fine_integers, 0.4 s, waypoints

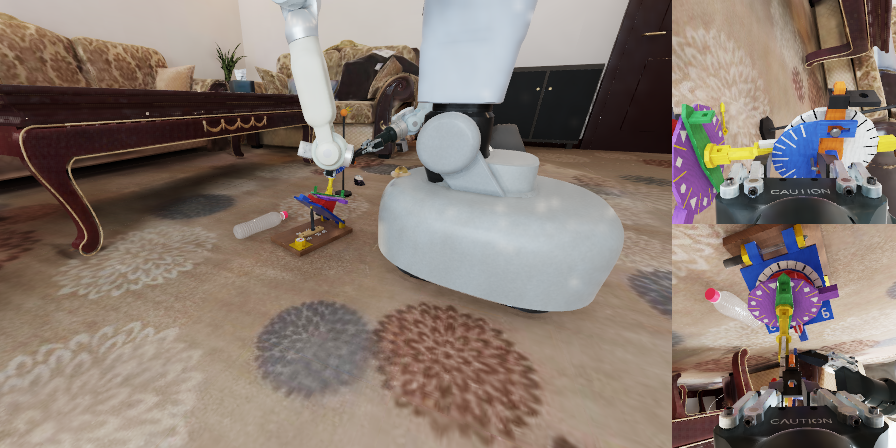R 371 -118 282, 44 82 -36, -85 51 14, 20. L 407 -18 256, 48 -82 -32, -4 -39 92, 49. Camera -126 840 474, 47 -78 -41, -86 -52 0
37123,-11810,28162,-9121,18144,7996,1971,40676,-1804,25634,19140,2858,5125,4855

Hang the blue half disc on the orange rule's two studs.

37139,-11833,28146,-9123,18167,7989,0,40658,-1517,24954,19133,2848,5135,560
